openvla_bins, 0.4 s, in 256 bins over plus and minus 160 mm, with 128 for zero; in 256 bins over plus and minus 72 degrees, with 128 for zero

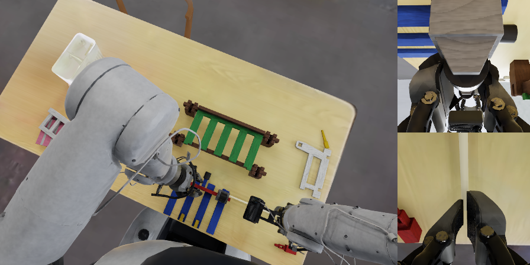R 252 260 854, 0 23 97, 39 -90 21, 3. L -5 161 844, 46 39 79, 38 -90 22, 20. Camera 920, 0 -24 -97

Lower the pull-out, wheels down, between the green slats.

128 128 128 128 128 128 0 137 135 143 128 128 128 42
